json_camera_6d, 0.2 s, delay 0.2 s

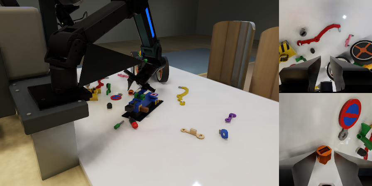R -39 -9 989, -52 60 61, -81 -58 -12, 30. L -303 -244 1031, 34 74 59, 29 -67 68, 18. Camera 383, 0 -93 -37
{"right": {"position": [-0.039, -0.009, 0.989], "rotation": [-0.280, 0.554, -0.784, -0.809, -0.576, -0.118], "gripper": 0.030}, "left": {"position": [-0.303, -0.244, 1.031], "rotation": [-0.895, 0.058, 0.442, 0.292, -0.673, 0.680], "gripper": 0.018}}

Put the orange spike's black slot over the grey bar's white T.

{"right": {"position": [-0.031, -0.026, 0.976], "rotation": [-0.279, 0.555, -0.784, -0.810, -0.574, -0.118], "gripper": 0.029}, "left": {"position": [-0.304, -0.244, 1.031], "rotation": [-0.896, 0.057, 0.441, 0.292, -0.673, 0.680], "gripper": 0.017}}
